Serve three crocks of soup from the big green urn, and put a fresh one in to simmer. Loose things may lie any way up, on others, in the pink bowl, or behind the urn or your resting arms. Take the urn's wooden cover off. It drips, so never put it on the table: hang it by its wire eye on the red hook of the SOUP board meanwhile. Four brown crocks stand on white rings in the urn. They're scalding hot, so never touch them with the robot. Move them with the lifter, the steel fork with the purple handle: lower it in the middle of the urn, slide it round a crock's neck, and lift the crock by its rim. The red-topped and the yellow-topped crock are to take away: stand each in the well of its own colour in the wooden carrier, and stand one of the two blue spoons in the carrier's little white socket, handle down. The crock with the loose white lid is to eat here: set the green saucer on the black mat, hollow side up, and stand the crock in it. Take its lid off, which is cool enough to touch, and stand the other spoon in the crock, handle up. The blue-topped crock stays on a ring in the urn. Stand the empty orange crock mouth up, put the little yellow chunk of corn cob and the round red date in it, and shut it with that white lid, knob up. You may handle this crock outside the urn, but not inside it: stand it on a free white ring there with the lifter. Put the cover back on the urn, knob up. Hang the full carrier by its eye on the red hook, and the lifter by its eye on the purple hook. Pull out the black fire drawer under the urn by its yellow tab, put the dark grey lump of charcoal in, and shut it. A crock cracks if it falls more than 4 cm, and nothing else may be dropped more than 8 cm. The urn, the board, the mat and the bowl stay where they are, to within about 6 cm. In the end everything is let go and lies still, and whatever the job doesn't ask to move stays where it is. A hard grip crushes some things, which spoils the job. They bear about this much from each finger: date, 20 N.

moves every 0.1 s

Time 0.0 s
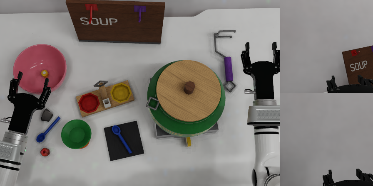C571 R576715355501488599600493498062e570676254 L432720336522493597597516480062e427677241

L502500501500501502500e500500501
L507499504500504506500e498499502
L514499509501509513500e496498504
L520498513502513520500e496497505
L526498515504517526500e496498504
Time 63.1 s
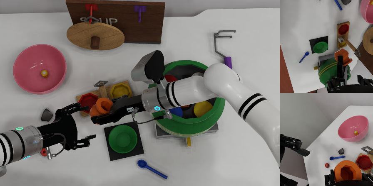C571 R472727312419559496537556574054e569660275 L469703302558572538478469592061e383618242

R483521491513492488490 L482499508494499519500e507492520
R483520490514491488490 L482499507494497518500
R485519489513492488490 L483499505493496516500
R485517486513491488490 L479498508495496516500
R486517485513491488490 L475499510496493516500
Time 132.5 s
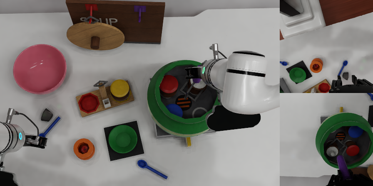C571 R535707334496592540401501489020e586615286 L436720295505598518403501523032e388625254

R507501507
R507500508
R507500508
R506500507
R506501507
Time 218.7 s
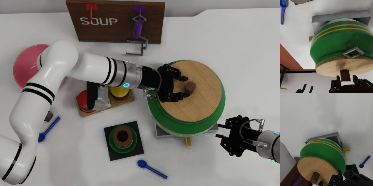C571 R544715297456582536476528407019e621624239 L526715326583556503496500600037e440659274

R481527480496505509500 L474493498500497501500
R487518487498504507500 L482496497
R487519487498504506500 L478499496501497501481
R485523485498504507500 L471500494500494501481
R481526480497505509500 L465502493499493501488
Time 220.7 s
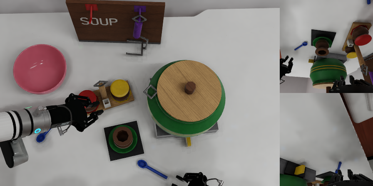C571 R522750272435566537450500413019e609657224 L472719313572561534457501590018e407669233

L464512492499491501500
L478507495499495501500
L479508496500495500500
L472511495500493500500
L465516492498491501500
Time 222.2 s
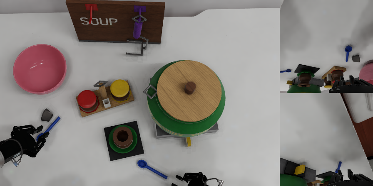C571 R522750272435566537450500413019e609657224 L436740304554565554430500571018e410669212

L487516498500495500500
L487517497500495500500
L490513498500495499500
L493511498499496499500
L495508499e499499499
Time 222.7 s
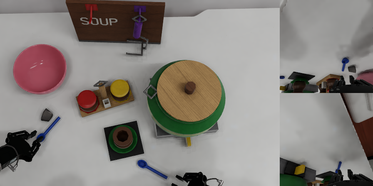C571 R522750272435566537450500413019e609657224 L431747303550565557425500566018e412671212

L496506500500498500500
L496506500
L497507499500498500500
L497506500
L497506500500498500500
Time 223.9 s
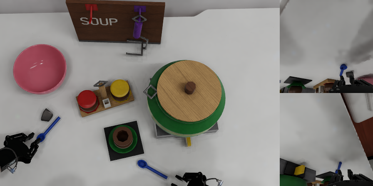C571 R521751273435566537450500413019e609658224 L428750302548565559422500563018e412671212

R495504503
R495504503
R495505503
R495505504
R495505503
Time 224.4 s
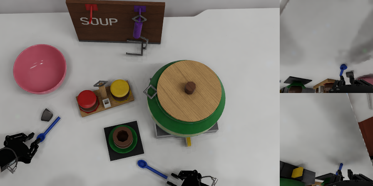C571 R519753274435566537450500413019e607660225 L428750302548565559422500563018e412671212

R495505503
R495505503
R495504503
R496504503
R496505503
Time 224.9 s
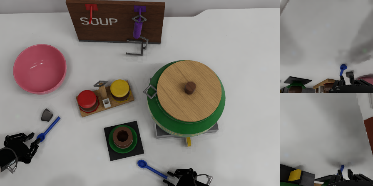C571 R516755276435566537450500413019e604663227 L428750302548565559422500563018e412671212

R496505503
R495504503
R495504503
R495504503
R496503502
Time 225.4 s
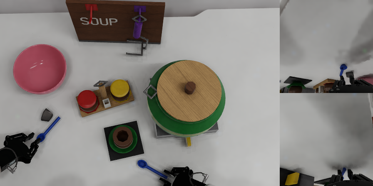C571 R514758277435566537450500413019e602665228 L428750302548565559422500563018e412671212

R497501501
R498501501
R498502501
R498503502
R499502501
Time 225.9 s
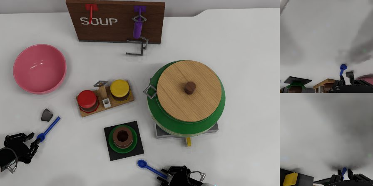C571 R513758278435566538450500413019e601666229 L428750302548565559422500563018e412671212

hold
R500500500
hold
hold
hold
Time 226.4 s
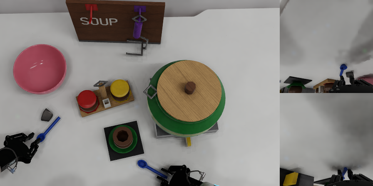C571 R513758278435566538450500413019e601666229 L428750302548565559422500563018e412671212

R502501498500500500491
R503501497500500501491
R503501498500500500484
R502500501501500499488
R501500500500500500494
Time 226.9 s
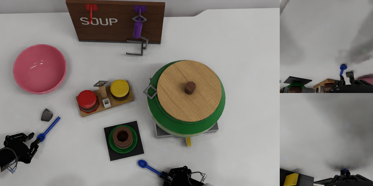C571 R513758277435566538450500413007e601666229 L428750302548565559422500563018e412671212

R500500499499500500494
R501500502500500500494
R501495500
R501490500
R501481500
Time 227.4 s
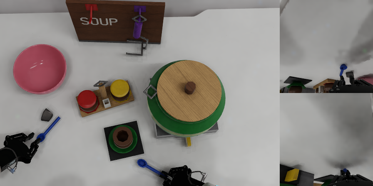C571 R513755278434565538450500413007e602665227 L428750302548565559422500563018e412671212

R501476499
R501480498
R502487496
R502494498
R501499499
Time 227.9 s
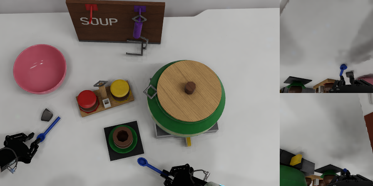C571 R513747277435566538450500413007e604663221 L428750302548565559422500563018e412671212

hold
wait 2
R500496502497502501494
R500493504493505503494
R499490506489508505494
R500489507487509506494
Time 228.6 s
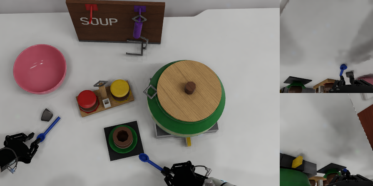C571 R513744279435567535443487419007e604663221 L428750302548565559422500563018e412671212

R498487508487510507494
R498487508486510506494
R497487508486510506494
R496486509486510506494
R496487509486510506494
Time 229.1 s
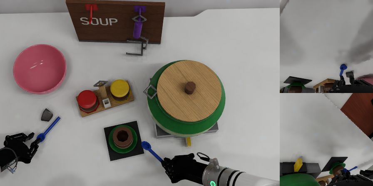C571 R513738284434569531431461439007e603664223 L428750302548565559422500563018e412671212

R495487509487510506494
R495487509486510505494
R495487510486510505494
R494487510487510505494
R494487510486510505494
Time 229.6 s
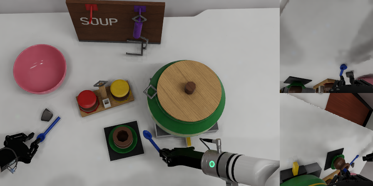C571 R511732289434571526425442468007e601666228 L428750302548565559422500563018e412671212

R493487510486510505494
R493488510487510505494
R493489510487510504494
R493489511486510504494
R492489511486510504494
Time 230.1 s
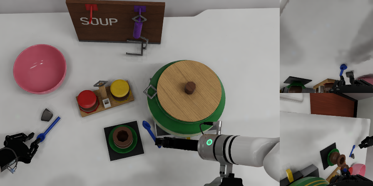C571 R509726295434572521426432501007e598668237 L428750302548565559422500563018e412671212

R492489511486511504494
R491489511487510503494
R490490511487510503494
R490490511486511503494e487504520
R490490511486511503494e486503519
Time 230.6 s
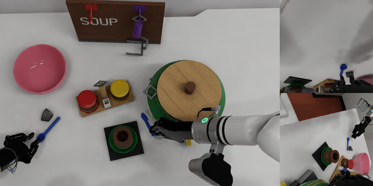C571 R505721301434574516434434535007e593669247 L428750302548565559422500563018e412671212

R488491510487510503494
R488492510486510503494
R488492510486510503494
R488492510487511502494
R487493509486511502494
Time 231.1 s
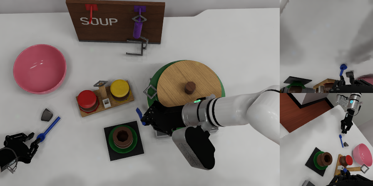C571 R500718306434575511447445564007e586669257 L428750302548565559422500563018e412671212

R486494510486510502494
R484495508487511502494
R483496506487511502494
R485499503486511501494
R485500502486511501494
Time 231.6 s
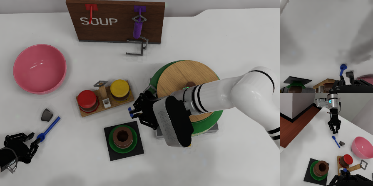C571 R493716309434575505466464587007e579668264 L428750302548565559422500563018e412671212

R486502497487511501494
R487504493486511501494
R490505490487510500494
R493505490489509500494
R495503492492506500494
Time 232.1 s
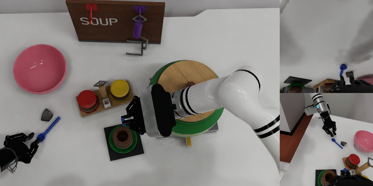C571 R488719306435576501484485598007e574669265 L428750302548565559422500563018e412671212

R497503492493506500494e503498501
R498503493493506500494e505498501
R499502494494505500494
R499503495495505500494
R499503494495504500494
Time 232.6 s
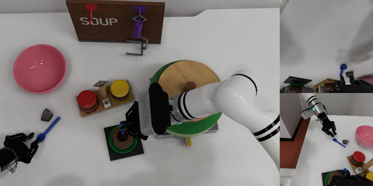C571 R488720302435576499494496600007e575669264 L428750302548565559422500563018e412671212

R499503494495504500494
R499501496497502500494
R500500498e505497502
Re505497503
hold
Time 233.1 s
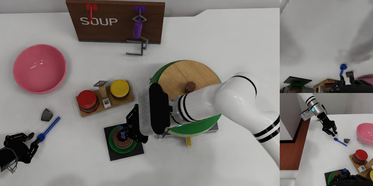C571 R488721301435576497496500600007e575669264 L428750302548565559422500563018e412671212

hold
hold
R499503500
R498506500
R499508500
R500508500
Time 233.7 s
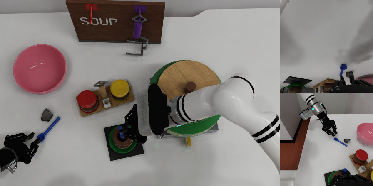C571 R487722301435576498496500600007e575669264 L428750302548565559422500563018e412671212

R500508500
R500508499e505498501
R501508499e506497501
R502507502
R501508501
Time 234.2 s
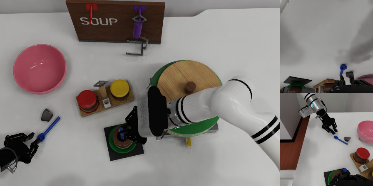C571 R487726301435576498496500600007e576669264 L428750302548565559422500563018e412671212

R500508499
R500508499
R501508500
R501509500
R501507500e504497502
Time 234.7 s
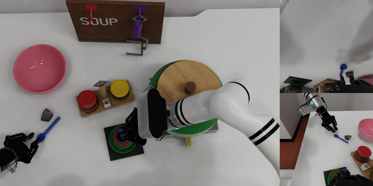C571 R487730301435576497496500600007e575670263 L428750302548565559422500563018e412671212

R500506499e505497502
R501506501
R501508501
R500508500
R500508499
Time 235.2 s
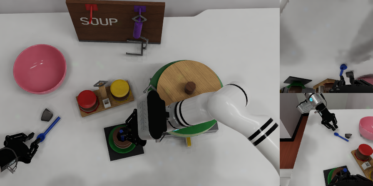C571 R487733301435576498496500600007e576669263 L428750302548565559422500563018e412671212

R500506499
R501506499
R500507499e504498502
R500507499e504497503
R502503502
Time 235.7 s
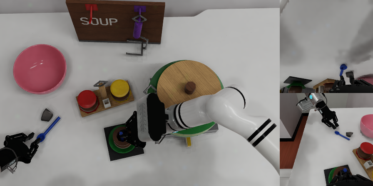C571 R487736301435576497496500600007e576669264 L428750302548565559422500563018e412671213

hold
hold
hold
L501502502
L503504504
L504505505
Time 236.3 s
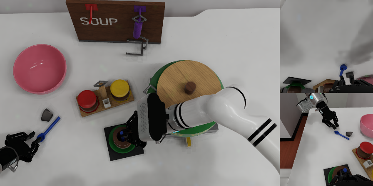C571 R487736301435576497496500600007e576669264 L429751303548565559422500563018e412672214

L504505504
L504505504
L505505504
L505506504
L504506504
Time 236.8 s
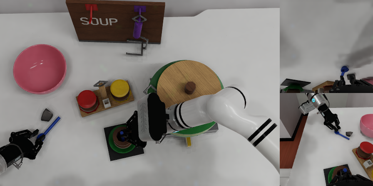C571 R487736301435576497496500600007e576669264 L430754305548565559422500563018e413673216

L504505504
L504504505
L504505505
L504505505
L504504504
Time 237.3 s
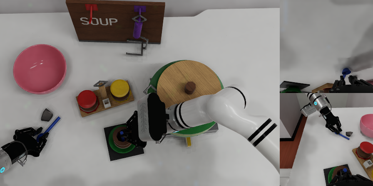C571 R487736301435576497496500600007e576669264 L432756307548565559422500563018e414674219

L504504504
L504504504
L504504505
L502503504
L501502503
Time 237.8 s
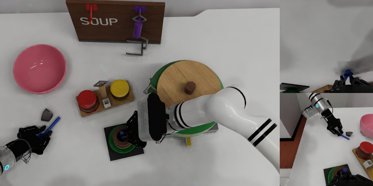C571 R487736301435576497496500600007e576669264 L434758309548565559422500563018e415674221

L501501503
L502501503
L501502502
L500502501
hold
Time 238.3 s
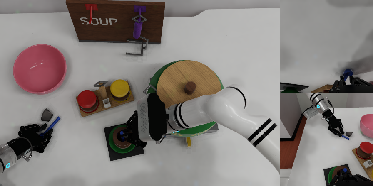C571 R487736301435576497496500600007e576669264 L434758310548565559422500563018e416674222

L500502499
L500500500
hold
hold
hold
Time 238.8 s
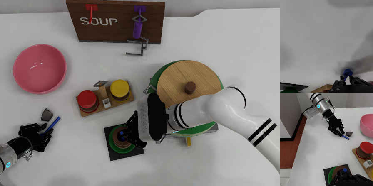C571 R487736301435576497496500600007e576669264 L434758311548565559422500563018e416674222

L499501497500500500492
L499501496499500500492
L500501497499500499484
L500500499500500500488
L499500500500500500494
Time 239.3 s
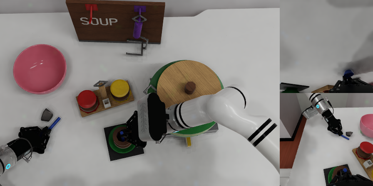C571 R487736301435576497496500600007e576669264 L434759310548565559422501563007e415674222

L499500500500500500494
L500500500500500500494
L500495500
L499489500
L498481500
L499475499
L499479499
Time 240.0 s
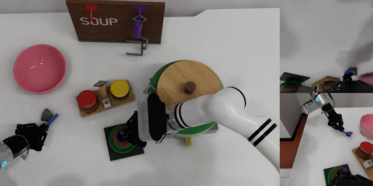C571 R487736301435576497496500600007e576669264 L434750310548565559422501562007e414673217

L499485498
L499493498
L500498499
hold
hold
R500500500500501500514 L500496499499503503494
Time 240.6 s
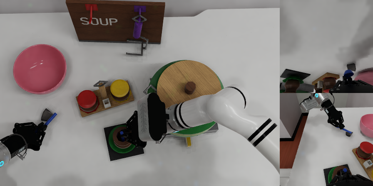C571 R487736301435576498496500600008e577669264 L434747310548566558422500563007e412672216

R500500500500501500513 L499493499499506507494
R500500500500500500510 L499488500499510511494
L500485500499511513494
R505494500 L500483502499513515494
R510488499 L501484501498514515494
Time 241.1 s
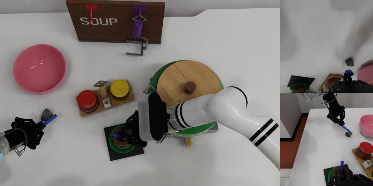C571 R488734301435576498496500600018e578668263 L434741309542577547436489576007e405667218

R516485497498503498500 L503483503499515514494
R520485495497505497500 L504484503499515514494
R519492491496508495505 L506485503499514514494
R518499486494512493505 L508484504499515513494
R515503483494513493500 L509485504499515513494
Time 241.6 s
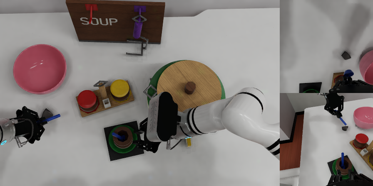C571 R497729297441581501512508599023e584667260 L437734310533588534461480590007e398661230

R515506483493514493500 L509486506499515513494
R515507483493515492500 L512488505499516512494
R514506483494515492500 L512488506500516512494
R514506484495514493500 L514489506500515511494
R515507485495515494500 L514489507500515511494
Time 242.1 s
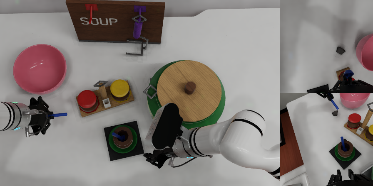C571 R505733289454589506541515590023e585670254 L443728312521595524491477597007e399656247

R516507487495516494500 L515490507501516511494
R517507487495516493500 L516491507501517511494
R518507490496516493500 L518493507501517510494
R518508492496517494500 L518494508502516510494
R519508496497517494500 L518496507502516510494
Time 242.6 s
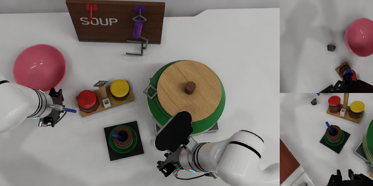C571 R514737284468594511569515571023e583674248 L450725316509597522524477594007e405651262

R520508498497517494500 L518496506502517509494
R519508502498517495500 L518497507503516509494
R519508505498517495500 L518498507504516509494
R518507508498518495500 L520499506504517509494
R517507510499518495500 L519499506504516509494
